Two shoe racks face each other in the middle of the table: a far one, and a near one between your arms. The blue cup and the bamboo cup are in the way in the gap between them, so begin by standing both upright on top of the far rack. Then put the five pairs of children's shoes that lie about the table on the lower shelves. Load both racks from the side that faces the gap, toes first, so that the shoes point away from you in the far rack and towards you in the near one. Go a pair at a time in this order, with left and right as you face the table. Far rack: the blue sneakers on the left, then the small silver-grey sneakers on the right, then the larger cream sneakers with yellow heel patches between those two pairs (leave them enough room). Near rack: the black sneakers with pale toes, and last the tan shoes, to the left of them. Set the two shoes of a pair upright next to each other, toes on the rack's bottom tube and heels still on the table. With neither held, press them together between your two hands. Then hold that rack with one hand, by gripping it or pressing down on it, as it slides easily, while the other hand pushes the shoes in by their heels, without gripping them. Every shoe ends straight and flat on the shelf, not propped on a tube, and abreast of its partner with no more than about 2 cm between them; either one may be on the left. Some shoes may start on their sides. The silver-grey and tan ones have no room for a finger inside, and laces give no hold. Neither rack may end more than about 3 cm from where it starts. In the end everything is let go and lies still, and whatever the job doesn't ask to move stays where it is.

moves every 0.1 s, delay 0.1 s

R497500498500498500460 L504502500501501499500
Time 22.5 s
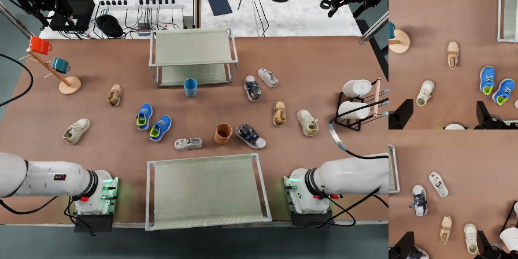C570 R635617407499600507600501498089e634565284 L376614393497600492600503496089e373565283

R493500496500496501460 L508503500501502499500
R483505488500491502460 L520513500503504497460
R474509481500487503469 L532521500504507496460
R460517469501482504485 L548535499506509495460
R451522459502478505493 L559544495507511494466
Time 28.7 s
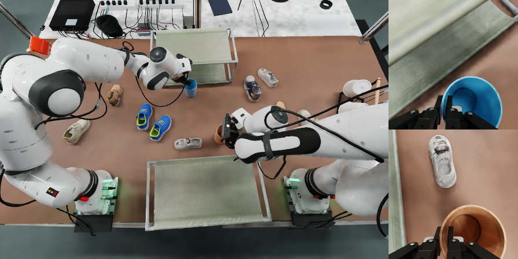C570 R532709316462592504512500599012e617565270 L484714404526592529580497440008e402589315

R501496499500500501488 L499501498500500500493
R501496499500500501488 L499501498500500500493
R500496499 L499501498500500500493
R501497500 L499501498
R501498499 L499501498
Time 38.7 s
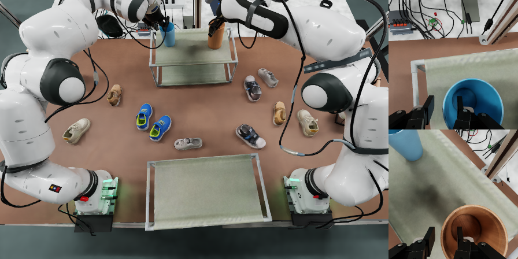C570 R519662444468593520559502581035e601602326 L452666456506593536599498489036e396596324

R505483496 L499481492
R508475494 L498472487
R510467490 L496468481
R510463487 L494467477499501501500
R504468478500503501500 L492478465497502502540
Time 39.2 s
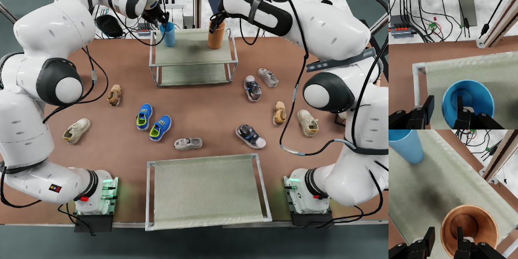C570 R520656444468592521559502581035e601601325 L453660455507592538599497489036e395594322

R498477471500505502500 L491490453496504502540
R489495458499509504500 L489505436495506503540
R483510447499512505500 L486513422494507503540
R478527435499516506464 L483520409495508503528
R478539426499517507464 L480525399495509503516
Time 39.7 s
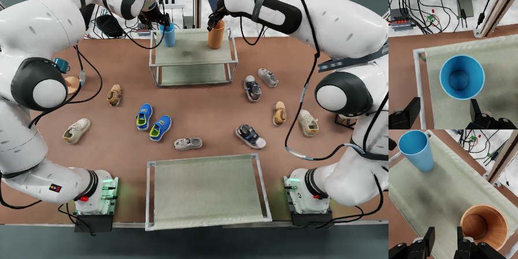C570 R513651435464590524565506576033e602591317 L453658440506594534599499484086e392583312

R481550421499520509466 L477528393495509503500
R486557420499521511483 L475531390495509503500
R493564424499523513500 L474532392495509502500
R499569429499524516500 L473532394495509501500
R509570444498526519500 L473533397496509501500
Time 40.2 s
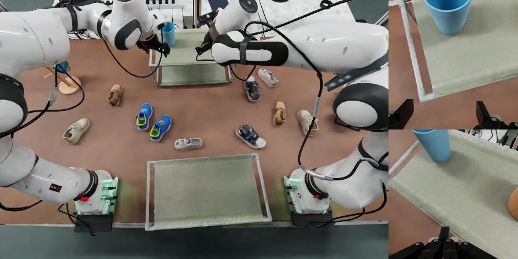C570 R501673412457584534580518558000e602583308 L451670406506596527597501475089e387570293

R517570457497527521500 L474533399496509501500
R525561478496525521500 L475534400496509501500
R528555496496523520500 L476533401497509501500
R522545510497520518500 L477534403497509501500
R515539516497517517500 L477534404497508500500
